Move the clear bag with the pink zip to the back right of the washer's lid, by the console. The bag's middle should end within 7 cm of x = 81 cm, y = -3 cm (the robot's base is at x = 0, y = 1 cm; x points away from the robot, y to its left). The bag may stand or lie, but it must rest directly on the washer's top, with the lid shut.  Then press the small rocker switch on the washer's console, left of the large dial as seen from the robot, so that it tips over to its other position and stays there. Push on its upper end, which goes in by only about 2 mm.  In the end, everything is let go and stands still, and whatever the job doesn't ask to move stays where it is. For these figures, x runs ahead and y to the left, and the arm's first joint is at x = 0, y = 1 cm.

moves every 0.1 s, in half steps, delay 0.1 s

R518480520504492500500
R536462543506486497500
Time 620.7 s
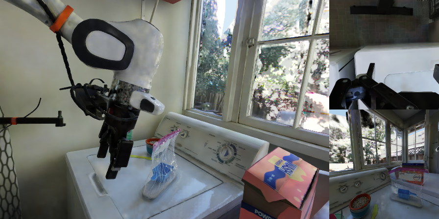C510 R468561353474596497447488584084e381452315

R559436570510476497500
R576418593514470497500
R583412606514464501500
R590412611514462501500
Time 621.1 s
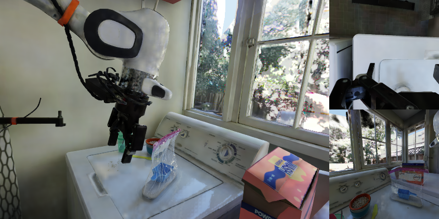C510 R476551363479598499437487576084e385452317

R585428604512466503500
R580442594510470503500
R573454587511472505500
R555468565507480505500
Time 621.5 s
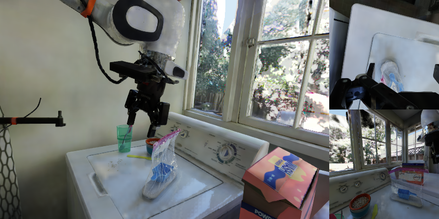C510 R488542376481598501425485565084e393454324

R553472565507480505500
R555474569508478503500
R560470578510476503500
R549476565508480503500
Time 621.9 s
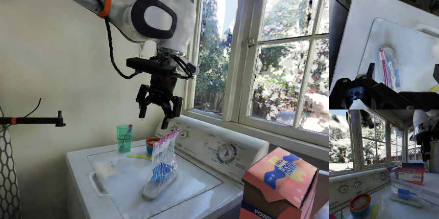C510 R495538385481598503420483557084e401456329

R553484567508480503500
R555490571508480503500
R558492573508478503500
R553494567506480503500
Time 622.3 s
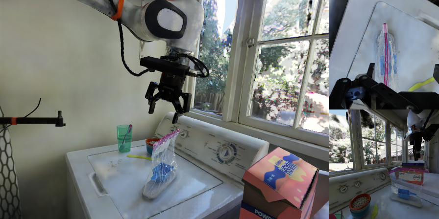C510 R502537393482598505415482549084e408460335

R546498560506482503500
R541500550506486503500
R534502543506488503500
R528500535506490503500
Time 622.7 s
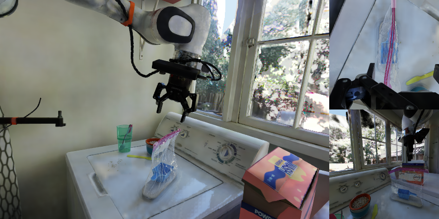C510 R508538400482598506412481543084e415464340

R521498530504490504500
R517498526504490504500
R517496526504492504500
R515498525504492504500
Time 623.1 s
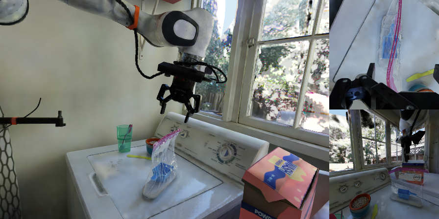C510 R511539403482598506410481540084e418466342

R515498525504492504500
R512498519504494504500
R508496515504494504500
R505494512504496504500
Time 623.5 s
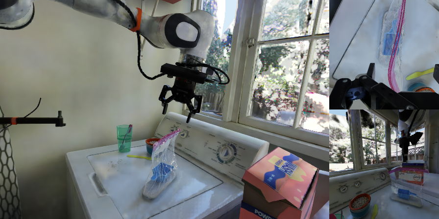C510 R513539405483598506409482538084e419468343

R501492508504496504500
R501492508505498506500
R501492506505498506500
R501494506
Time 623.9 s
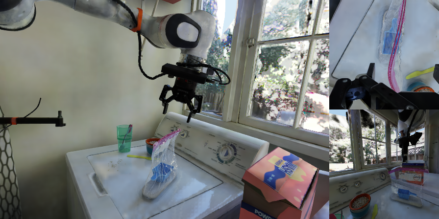C510 R513539406482598507409480537084e420468344

R502498504
hold
hold
hold
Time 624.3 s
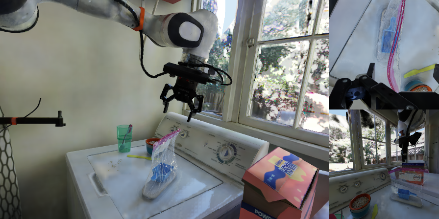C510 R513538407480598508409479536084e421469344

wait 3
R498524496
R497548494500504498500
R493576493500504498494
R493598495500506498494
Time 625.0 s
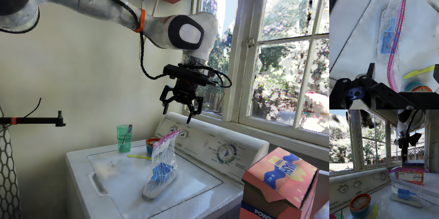C510 R513542406479598507410478537083e422470344

R494580497500504496495
R492570501502504496489
R490560505501502494489
R490542505501502494460
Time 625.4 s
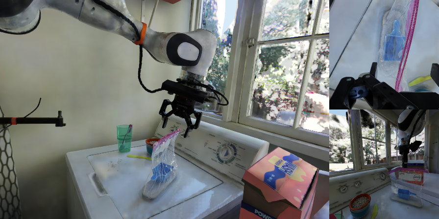C510 R512553406479597507410478539069e422470344

R492526503501502494460
R494514503501500494460
R496506500501500494460
R496504500501500494460
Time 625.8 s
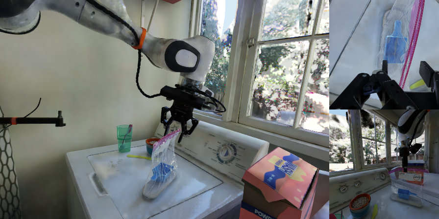C510 R512556406479597507411478539039e422470344

R496502500501500494461
R494502499502500496471
R494498497502500498480
R495498494500500498481
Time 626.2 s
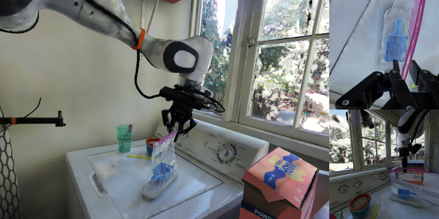C510 R512557407481598508410479539018e421469344

R498498496500500500482
R500490496
R502480498
R502460498
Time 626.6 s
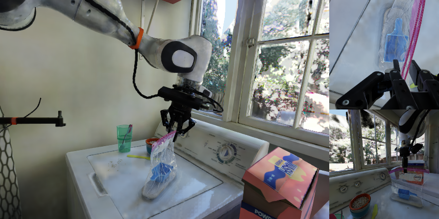C510 R511557406481598508410479539018e420468343

R502442500
R502426500
R500416498
R502434498
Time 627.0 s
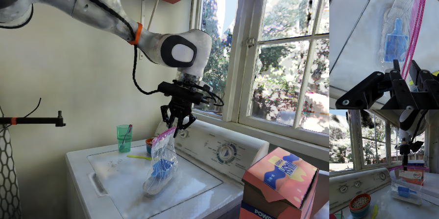C510 R511550406482598509410480538018e419467343

R502454498
R504474498
R504486498494502505490
R504488498494502505490
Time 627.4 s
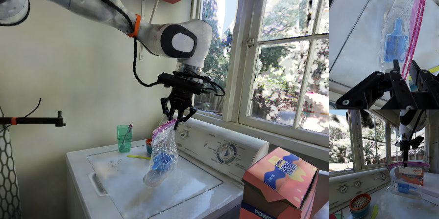C510 R511546406482598510409480537018e418466342

R504488500496502504490
R508488501
R510490503
R511494505
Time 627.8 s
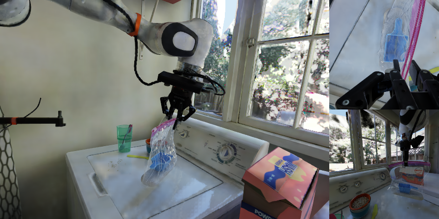C510 R510545406480598508410479538018e418467342

R508496503
R504500502
hold
hold
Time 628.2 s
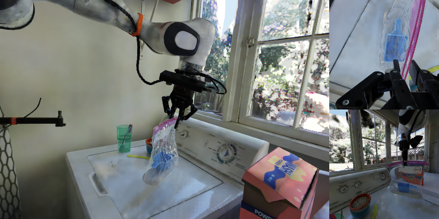C510 R511544406480598508410479539018e420468343

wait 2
R512498501500516498490
R526498501500534498490
R539498506500546498490
R547500511502552498490
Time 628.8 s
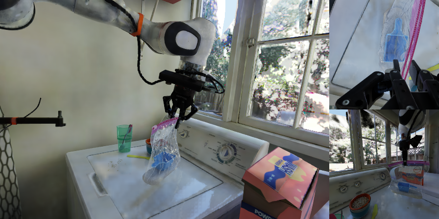C510 R513544405481598508416480549018e420468343

R552504519504554498490
R555506523506556497490
R557506524506558497490
R557504524506558497490
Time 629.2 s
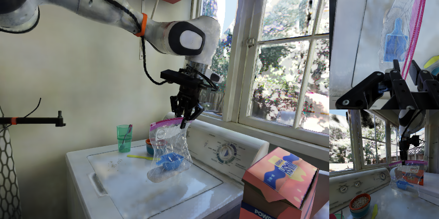C510 R519544406485598512432481571018e422470344

R557502524506558497490
R557502524506558495490
R557502526506558495490
R557504526506558495490
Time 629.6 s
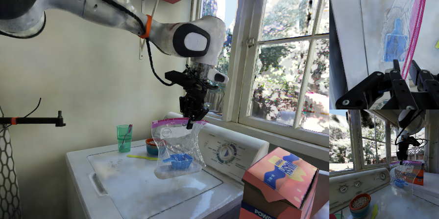C510 R526544407489598515455481587018e424472345

R557504526506558495490
R557504524506558495490
R557504522506556497490
R557506522506556497490
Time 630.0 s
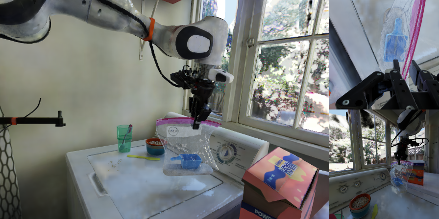C510 R532544408495598517481482597018e426474347

R557512522506558495490
R557518522506558495490
R550532521506556495490
R544538520506552495490
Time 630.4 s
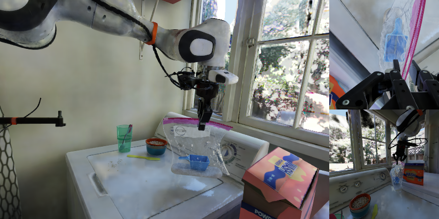C510 R539546410501598518509482598018e428476348

R534534517506538495490
R524534514506522497490
R515530511506512497490
R513528507506506497490
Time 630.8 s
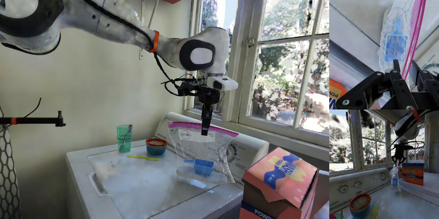C510 R542551411503598517522483596018e429478350

R511526507506506495490
R509526505508504497490
R507526505508504497490
R505526506506502497490
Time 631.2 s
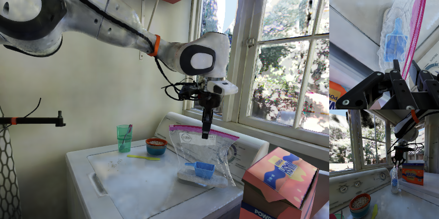C510 R543554411504598517523482596018e430479351

R504524504506502497490
R505518506506502497490
R505514506506502495490
R505510506506502495490
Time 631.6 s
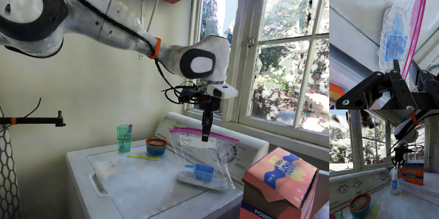C510 R543556411504598517524482596018e430480351

R503510506506502497490
R502510504506502497490
R502510504506502497490
R500510502
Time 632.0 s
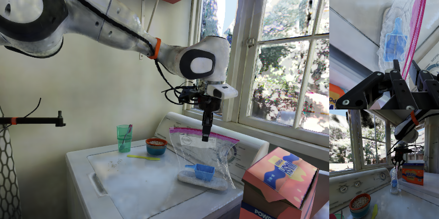C510 R544556411505598518524481595018e430480351

R496508500
R494506501
R490504501
R490504501
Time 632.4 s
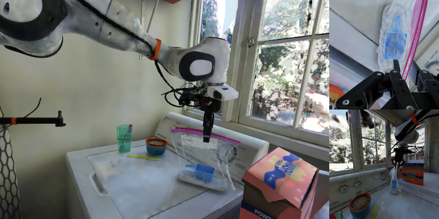C510 R544557412506598520525479594018e430479351

R492502499
R494502499
R498502498
hold
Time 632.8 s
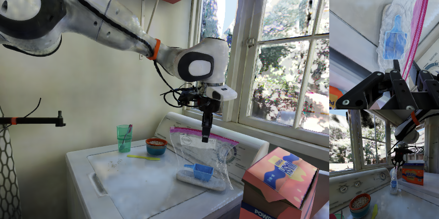C510 R543557412506598520525479595018e429479351

hold
hold
R500500498500498500520
R500500498500498500520
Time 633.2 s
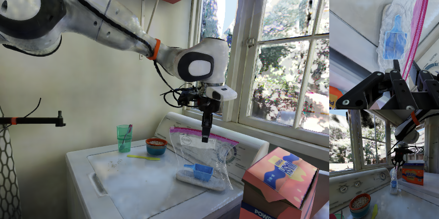C510 R543557412506598520524479595018e429479351

R500500498500500500535
R502496498500500500526
R504486500500502500517
R504480500500502500508
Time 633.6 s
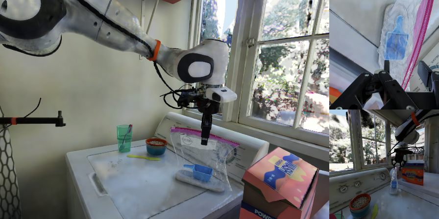C510 R543558411505598520524480595052e429479351

R501452494
R501428488
R503412512501510492500
R506406536502520482500
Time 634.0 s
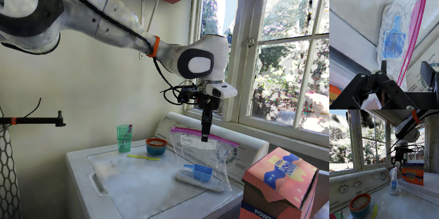C510 R543551412506597521523478595052e427477351

R508436563504526478475
R513470585503530474475
R515500593503530472478
R514514563500524480488
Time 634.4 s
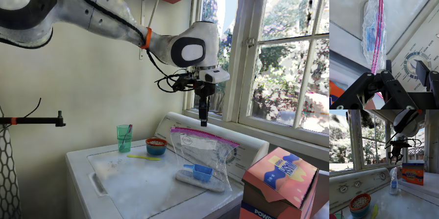C510 R543543424519595524531471591029e424475352

R522524558500524478471
R532530557502526476473
R539536568501530472476
R530530555502524478486
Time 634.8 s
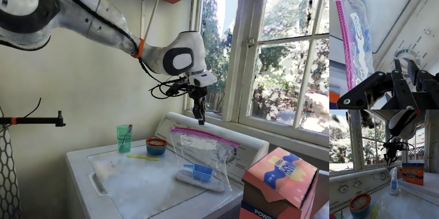C510 R544546433531592523536466587004e421477357

R532538561502524478500
R536542561504524476500
R543548566503528474500
R536540555502522478500
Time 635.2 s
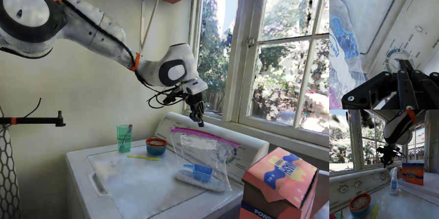C510 R546552442541589521542461582000e421481363

R538544558502522476500
R542544560503522474500
R546544562505524471500
R542542560504520476500
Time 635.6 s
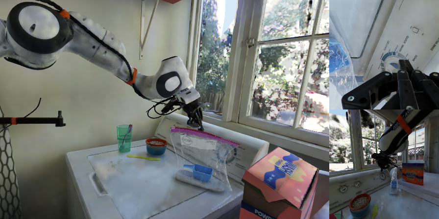C510 R549560449551584518546456577000e420487370

R538536556504516478500
R537528550502514482500
R534520543502510484500
R532516539503508486500
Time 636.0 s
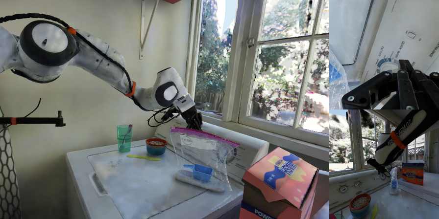C510 R551566454557581515548452574000e421495375

R530512533501508488500
R527510531501506488500
R523510530501506490500
R521512530501506490500
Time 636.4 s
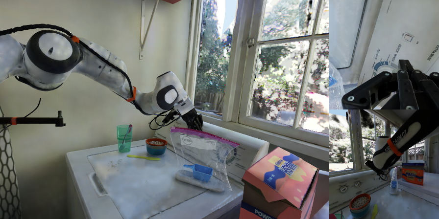C510 R553568457560579515548450572000e422499378

R519512528501506490500
R519510524501504490500
R516506520501504492500
R516500518501504492500
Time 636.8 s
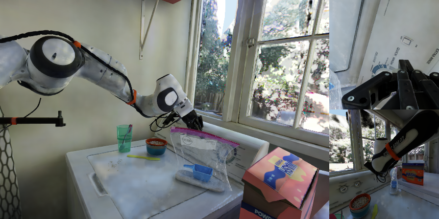C510 R554570459561578514548449571000e422502379

R514498517501502492500
R514498515499502494500
R512498515499502494500
R509500513
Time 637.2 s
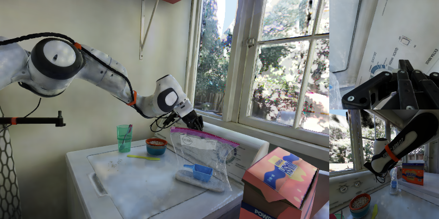C510 R555570460562577514548448571000e423503379

R507502507
R506502501
hold
R502498498
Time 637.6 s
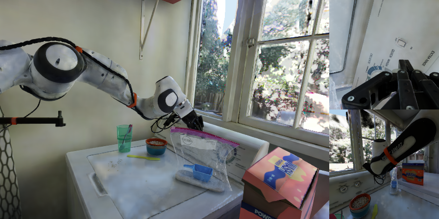C510 R556570461564576513547448571000e423505380

R500498496
R498498496
R498500496
R496502496
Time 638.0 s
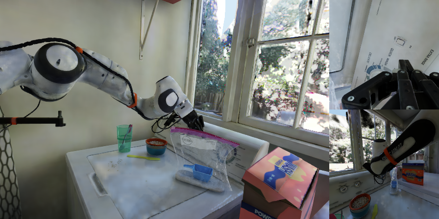C510 R556570461564576513547447571000e423506380

R496502498
R496502498
R496500498
R496500500
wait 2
R501516506
R505528512
R510538515
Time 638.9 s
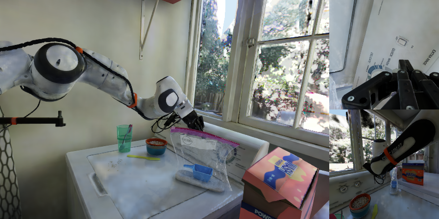C510 R556571461563576513548448571000e424506380

R514542517
R516540516
R516530515
R516522515
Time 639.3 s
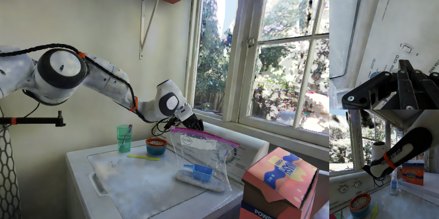C510 R556576462563577512548449571000e425510380

R518518516
R518518516
R516516515
R514516515
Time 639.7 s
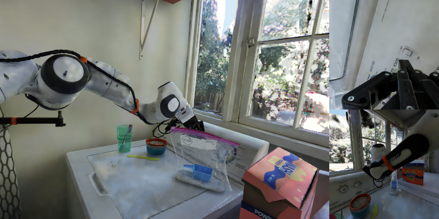C510 R558577463563577512548449572000e427513380

R514516515
R512514515
R512514515
R509512513
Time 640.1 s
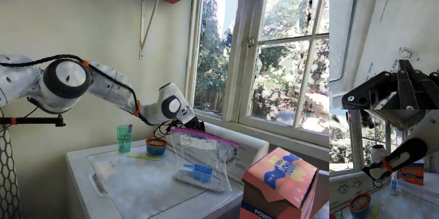C510 R559578463563576512548449572000e428516380

R505510512
R503510512
R503510510
R503510508
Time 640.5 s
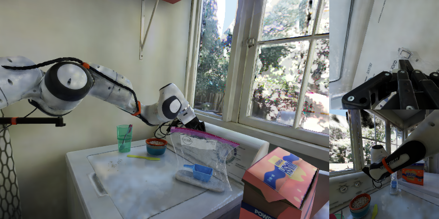C510 R560578464564576512548449571000e429517380

R503508506
R502504504
hold
hold
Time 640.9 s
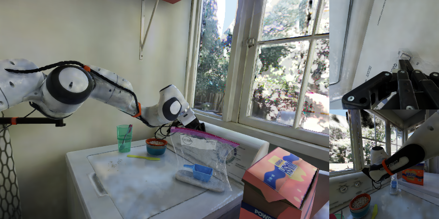C510 R560580465564576513548448571000e430519380

hold
hold
hold
hold
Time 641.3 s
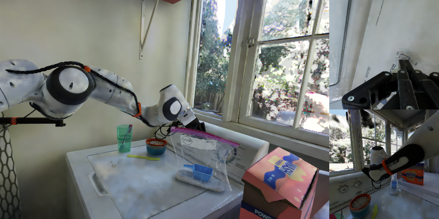C510 R560580465563576513548448571000e430519379

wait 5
R500502500
hold
R502502500
hold
R504502502
R504502504
R504502504
R505504506
R507504505
